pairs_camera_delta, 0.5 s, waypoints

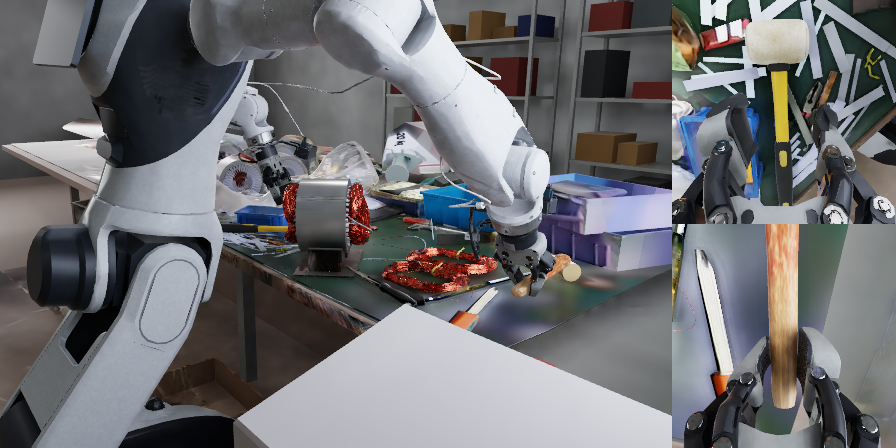R 328 101 967, 33 71 62, 79 15 -59, 24. L -135 -66 1482, 36 92 13, -26 23 -94, 53. Camera 396, 0 -97 -24

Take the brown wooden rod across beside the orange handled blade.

R: position x=-1 y=+6 z=+0 rotation rx=+0.0 ry=+0.2 rz=+0.3 grip=-24 | L: position x=+0 y=+8 z=+4 rotation rx=+0.3 ry=-0.6 rz=+1.5 grip=-6
